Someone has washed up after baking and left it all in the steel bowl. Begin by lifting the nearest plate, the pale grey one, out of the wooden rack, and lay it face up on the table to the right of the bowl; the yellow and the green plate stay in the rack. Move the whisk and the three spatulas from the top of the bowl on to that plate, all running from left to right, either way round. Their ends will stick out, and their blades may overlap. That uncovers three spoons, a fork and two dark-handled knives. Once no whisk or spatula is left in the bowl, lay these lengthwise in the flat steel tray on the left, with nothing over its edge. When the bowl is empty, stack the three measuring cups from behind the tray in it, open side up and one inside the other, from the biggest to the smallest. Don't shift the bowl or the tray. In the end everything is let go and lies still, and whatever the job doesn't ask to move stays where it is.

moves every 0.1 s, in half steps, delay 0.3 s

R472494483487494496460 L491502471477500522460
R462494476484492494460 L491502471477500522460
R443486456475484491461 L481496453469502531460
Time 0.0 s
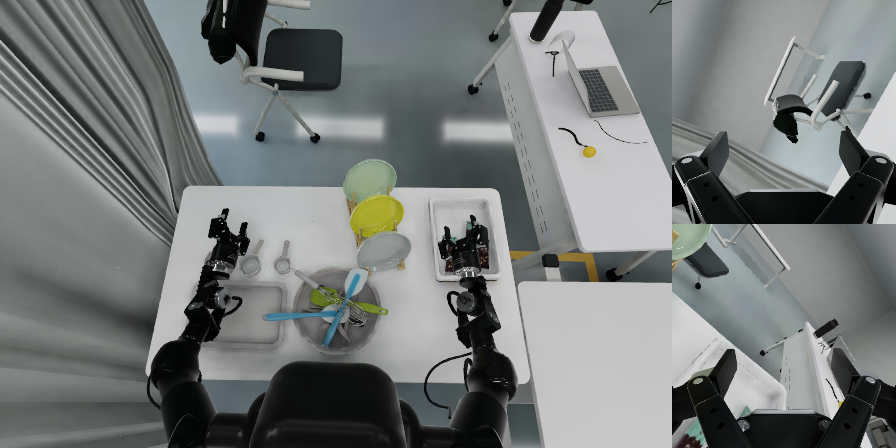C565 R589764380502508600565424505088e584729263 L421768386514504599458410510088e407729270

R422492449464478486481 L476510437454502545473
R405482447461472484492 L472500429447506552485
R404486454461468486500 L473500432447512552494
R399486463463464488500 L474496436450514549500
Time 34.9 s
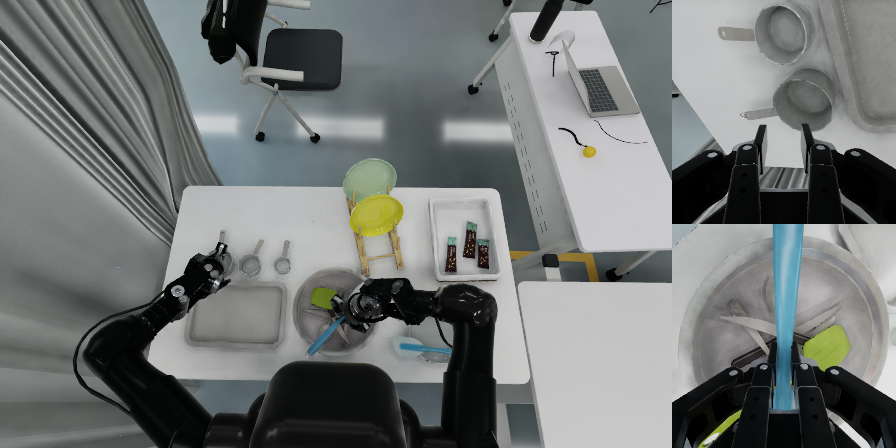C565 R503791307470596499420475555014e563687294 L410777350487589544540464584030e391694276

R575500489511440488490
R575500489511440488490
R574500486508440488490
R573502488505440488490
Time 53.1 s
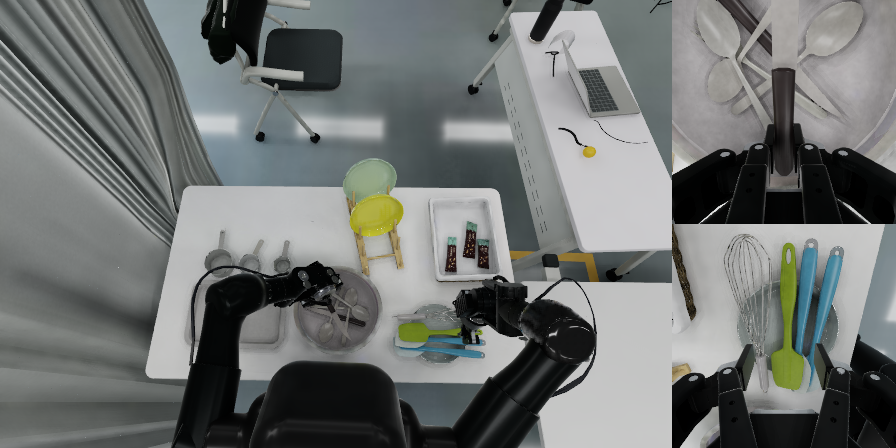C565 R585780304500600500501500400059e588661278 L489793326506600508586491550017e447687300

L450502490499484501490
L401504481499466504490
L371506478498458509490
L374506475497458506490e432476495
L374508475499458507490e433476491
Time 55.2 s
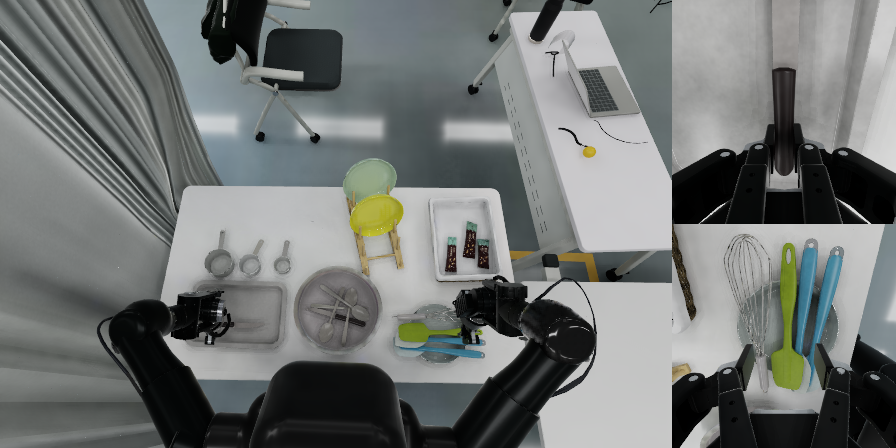C565 R585780304500600500501500400059e588661278 L403811309483598506502494600017e402691287

hold
hold
hold
hold
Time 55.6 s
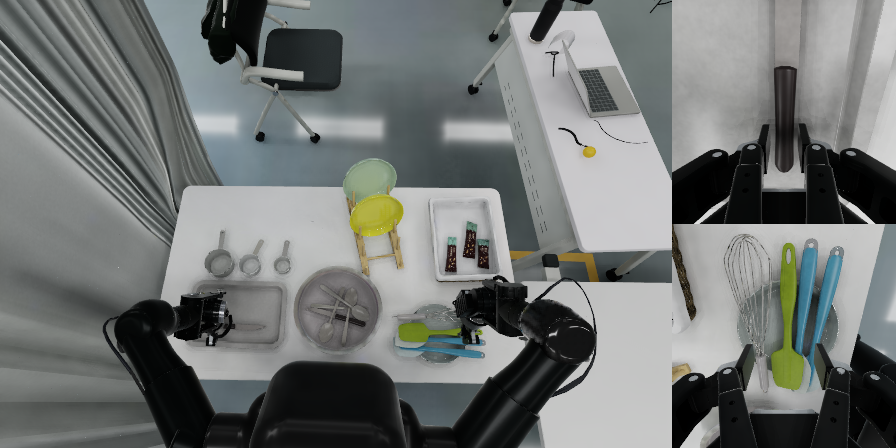C565 R585780304500600500501500400059e588661278 L403813309483598506502495600025e403693288

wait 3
L504464498
L510430498
L543426515501508496500
L575440527500516492500
L599456533499522489500
L609466537501522487500
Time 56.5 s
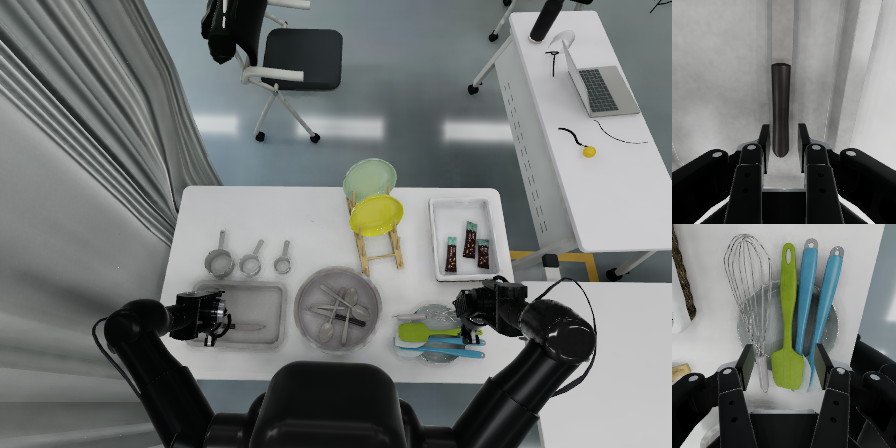C565 R585780304500600500501500400059e588661278 L406804309484599505504495600025e403687287

L612472534501524487500
L613476533501524487500
L613480533499524489500
L612484534502524489500
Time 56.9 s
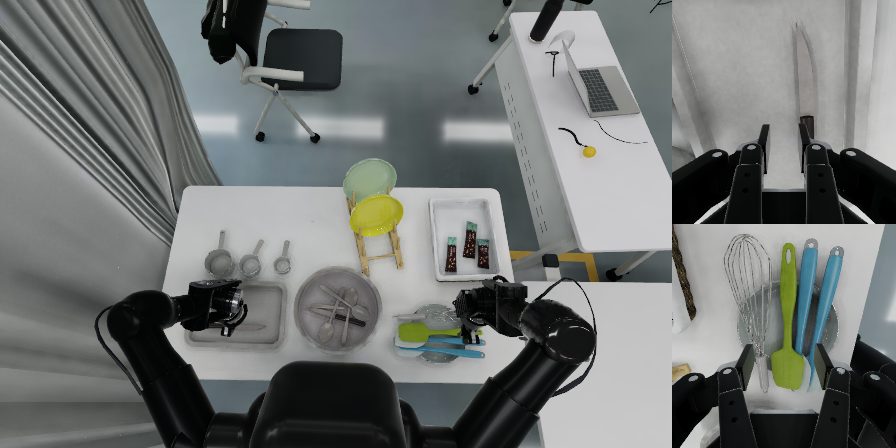C565 R585780304500600500501500400059e588661278 L424798314492599506516495599025e407682290

L615486534502524489500
L613490530502524489500
L569494519501514493500
L523498505
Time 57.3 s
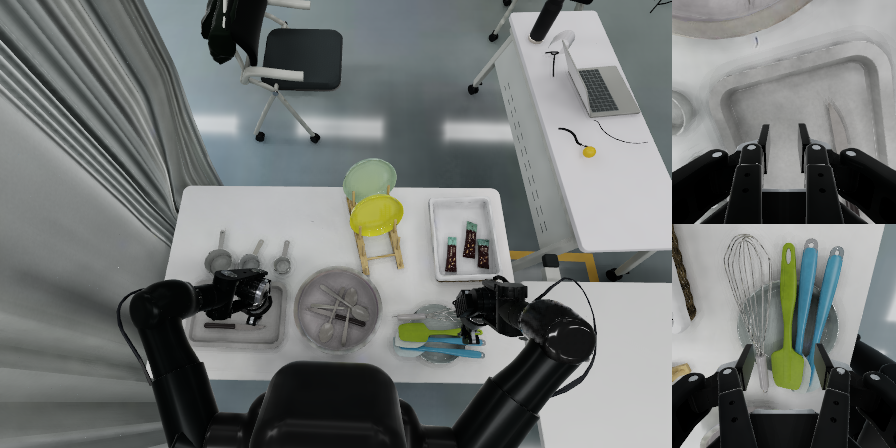C565 R585780304500600500501500400059e588661278 L446794321502600507531492595025e416681295

hold
hold
hold
hold
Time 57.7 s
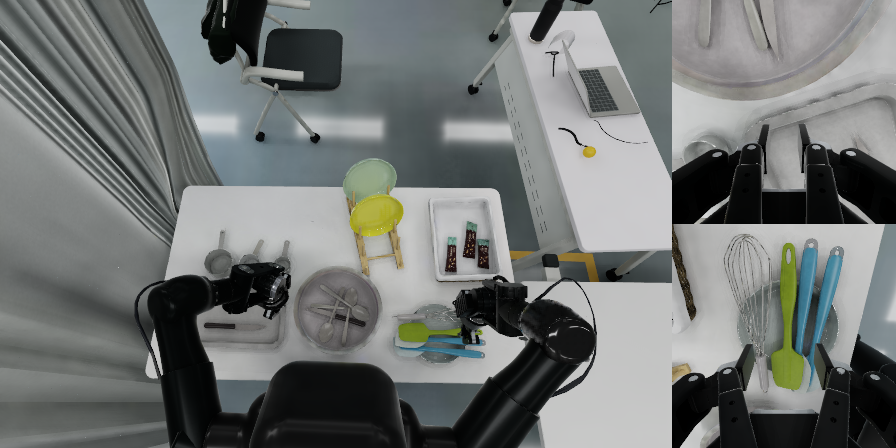C565 R585780304500600500501500400060e588661278 L458793324507599508538490592025e423682297

hold
L546496515501510496500
L593490528504518490500
L622494535505524486500
L619502532504524487500
L609522529505522488500
L605538525504520490500
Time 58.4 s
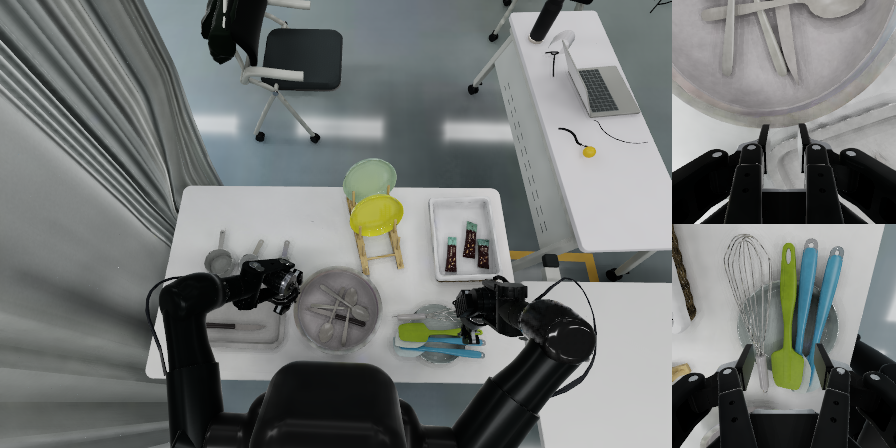C565 R585780304500600500501500400060e588661278 L469792328512599508545487589025e429684299

L564562510503512494500
L531578501500506497500
L507574493
L505560494
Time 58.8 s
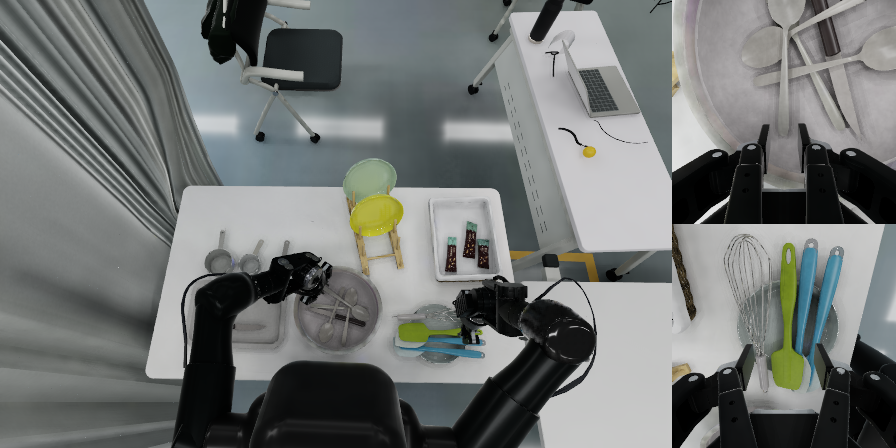C565 R585780304500600500501500400060e588661278 L490796334521597509555480581025e442692300

L507546495
L507538498
L506526497
L503516497
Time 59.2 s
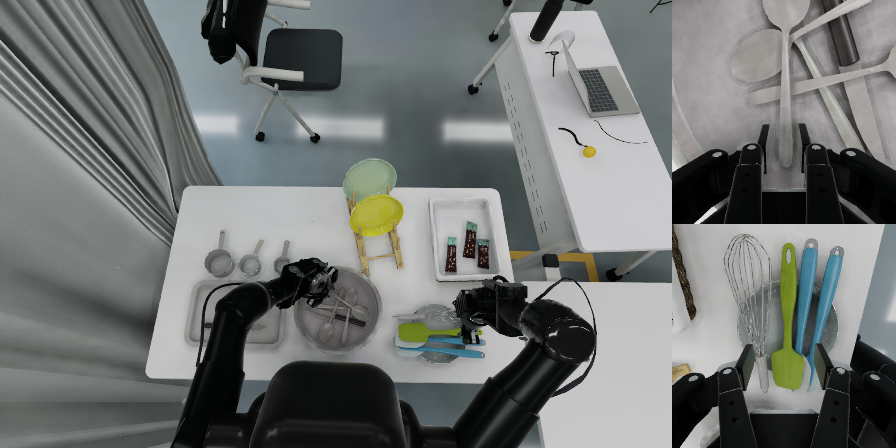C565 R585780304500600500501500400060e588661278 L492809335522597509557480580025e448703298

L501508499500500500475
L500504500500500500475
L499502499500500500486
L499502499500500500490
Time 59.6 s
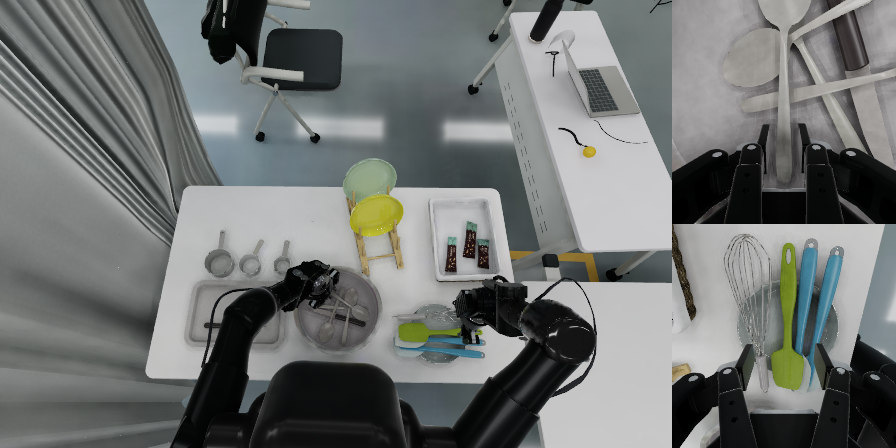C565 R585780304500600500501500400060e588661278 L493813335522597509557480580020e451707296

L499502499500500500490
L499502499500500500490
L499484499
L499466499
L502442504
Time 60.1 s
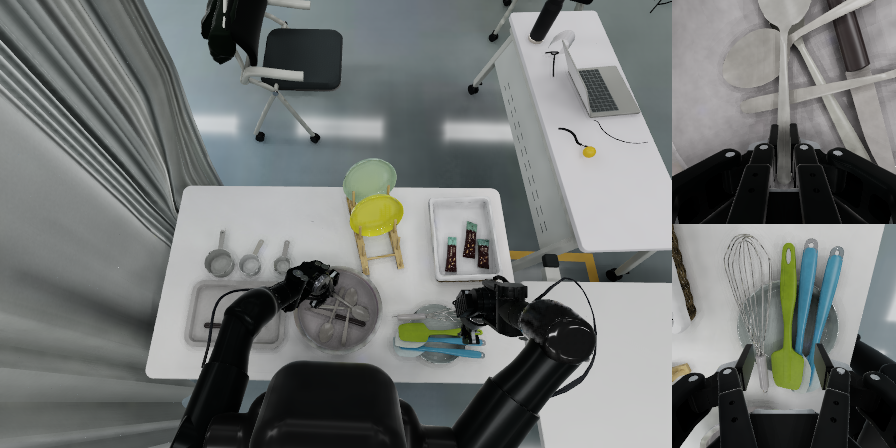C565 R585780304500600500501500400060e588661278 L493813335522597509557480580011e451707296

L502430507
L500418508
L500412508
L500442508
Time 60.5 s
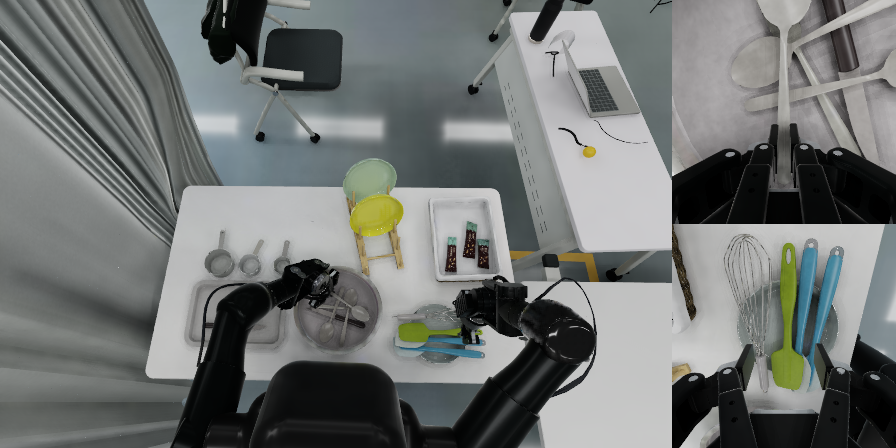C565 R585780304500600500501500400060e588661278 L493806333521597508557481580011e448701298

L502476507
L501496501
hold
hold
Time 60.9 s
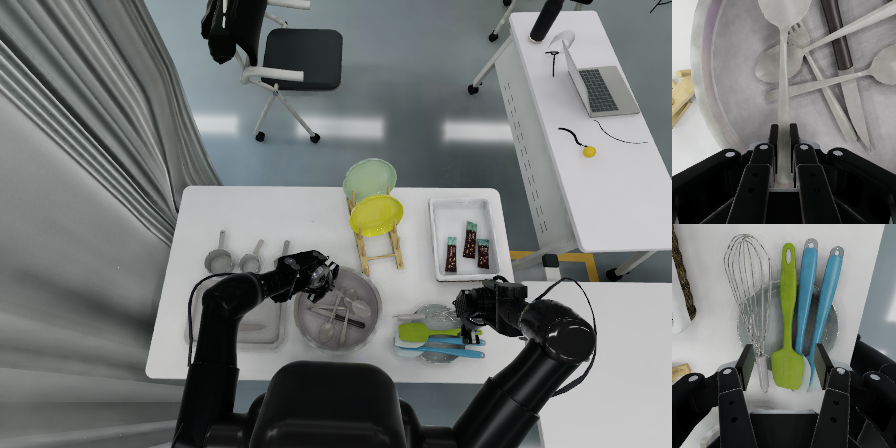C565 R585780304500600500501500400060e588661278 L493794334522597508557481580011e444691300

hold
L452494497499490501490
L400492491497480500490
L369492492496474502490
L368494494496474502490
L371498494497476500490
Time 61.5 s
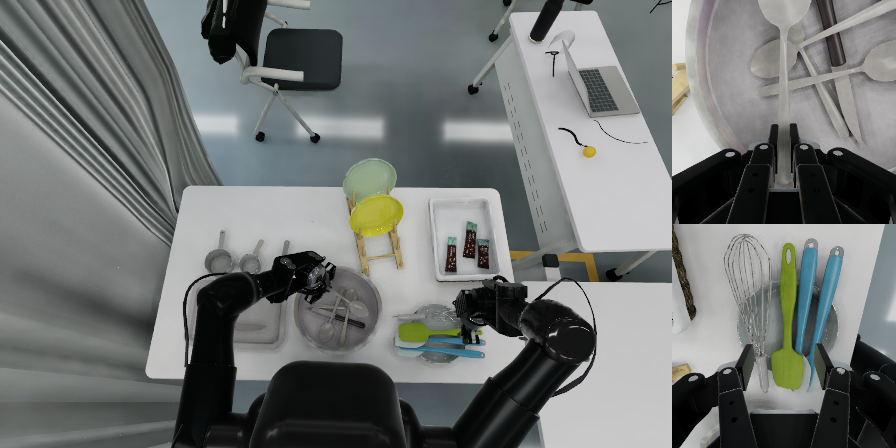C565 R585780304500600500501500400060e588661278 L488793333521597509554481582011e440689300

L371502491497476500490
L371508488496474502490
L371512488496474502490
L372518487496474499490
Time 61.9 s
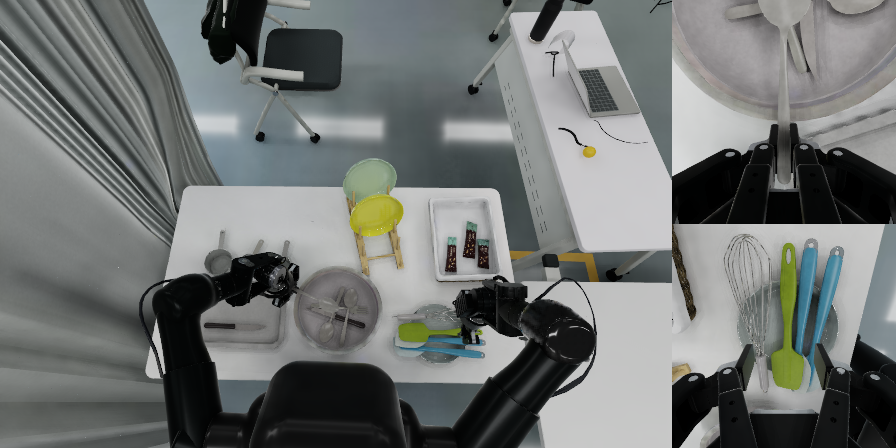C565 R585780304500600500501500400060e588661278 L463792332519598510539483591011e422684297

L372520487496476499490
L371526488497476500490
L371528488497474503490
L373536485496474502490
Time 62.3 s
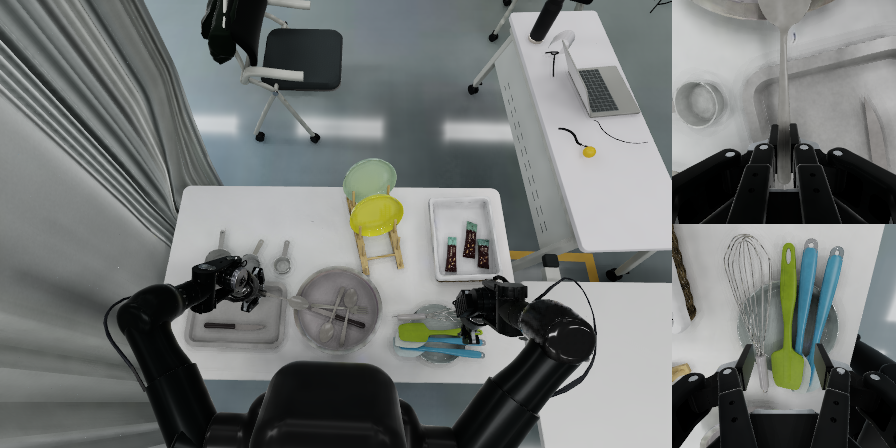C565 R585780304500600500501500400060e588661278 L438795329518598510523486596011e408683291

L380542486497476500490
L419558486497486503490
L460570488497494503490
L495562490
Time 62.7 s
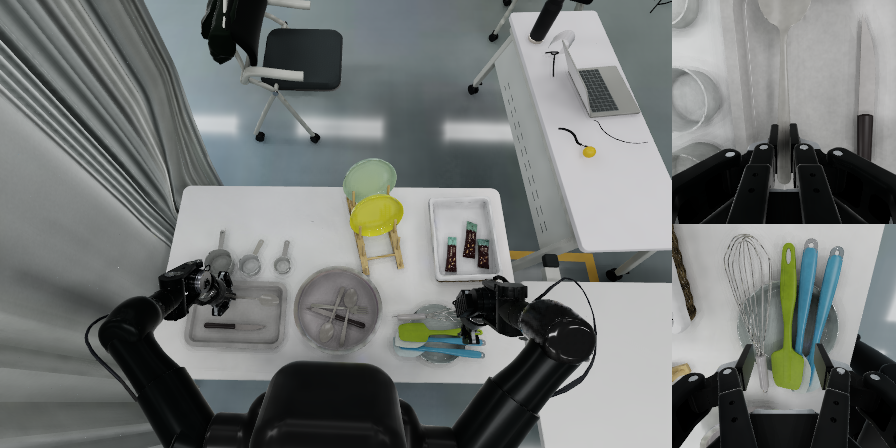C565 R585780304500600500501500400060e588661278 L414800328516598511507487599011e400687286

L500546494
L503524497499500499514
L503510497499500499509
L501502499500500500506
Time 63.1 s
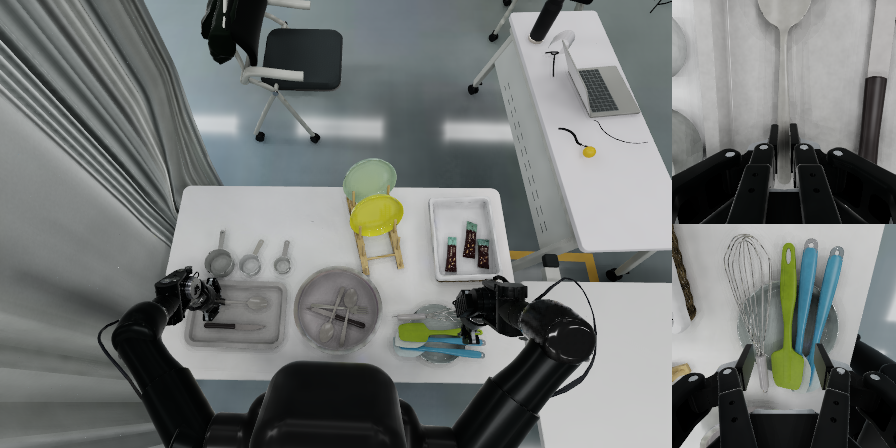C565 R585780304500600500501500400060e588661278 L406811327514598511502488599011e401696285

hold
hold
hold
hold
